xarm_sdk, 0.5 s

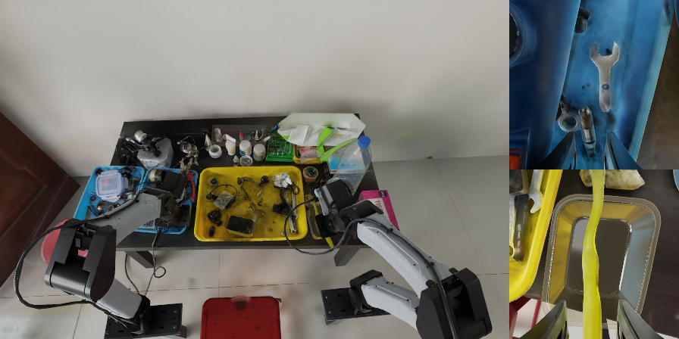R 214 -244 82, 32 6 -95, 21 -98 1, 34. L 288 226 34, 19 5 -98, -4 -100 -6, 21. Camera -113 -20 925, 55 -2 -84, -8 -100 -3
right.set_servo_cartesian([214.5, -243.8, 82.2, 179.6, -18.9, 12.4])
right.set_gripper_position(292)
left.set_servo_cartesian([288.1, 225.6, 34.5, -176.6, -10.6, -2.8])
left.set_gripper_position(184)

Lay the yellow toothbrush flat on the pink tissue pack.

right.set_servo_cartesian([215.0, -243.6, 81.9, 179.6, -19.0, 12.3])
right.set_gripper_position(286)
left.set_servo_cartesian([289.3, 228.7, 33.3, -176.4, -10.7, -2.1])
